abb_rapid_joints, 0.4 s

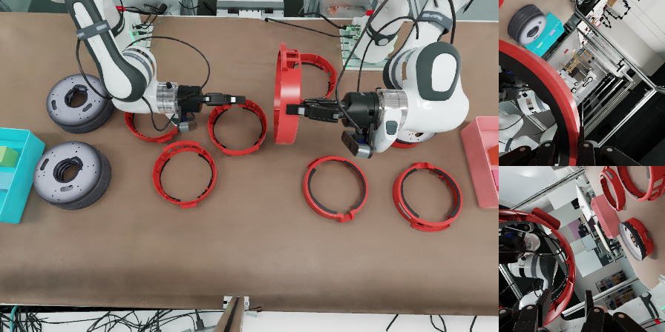R joints 39 14 -6 -129 119 109 -28, 432 -1 322, 2 100 2, -51 2 -86, 41. L joints 26 12 -44 -111 -92 108 -12, 554 113 492, -2 -100 -1, 68 -2 74, 19. Camera 881 24 1056, -33 0 -95, -1 100 0
T_ROB_R: MoveAbsJ [38.7,13.7,-6.1,-129.1,119.3,108.6,-27.7], vmax, fine, tool0;
T_ROB_R: g_MoveTo 41.2;
T_ROB_L: MoveAbsJ [26.0,12.1,-44.2,-111.3,-91.8,108.4,-11.9], vmax, fine, tool0;
T_ROB_L: g_MoveTo 19.4;

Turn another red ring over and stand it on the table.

T_ROB_R: MoveAbsJ [38.8,13.3,-6.1,-129.3,118.9,108.9,-27.6], vmax, fine, tool0;
T_ROB_R: g_MoveTo 41.5;
T_ROB_L: MoveAbsJ [25.8,12.6,-44.1,-111.0,-91.6,108.5,-11.9], vmax, fine, tool0;
T_ROB_L: g_MoveTo 0.2;
